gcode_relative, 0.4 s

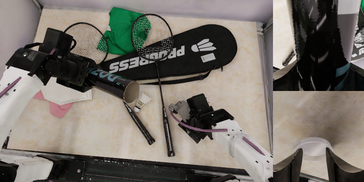R 194 -244 15, 0 -1 -100, 77 -64 1, 41. L 345 187 175, 26 -17 -95, 93 -22 29, 62. Camera 149 3 776, 25 3 -97, 10 -99 -1

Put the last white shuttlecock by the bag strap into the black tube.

T1 G91 G1 X0.3 Y0.9 Z28.0 A0.3 B-0.2 C0.0 S52.6
T2 G91 G1 X0.0 Y0.0 Z0.0 A0.0 B0.0 C0.0 S20.4
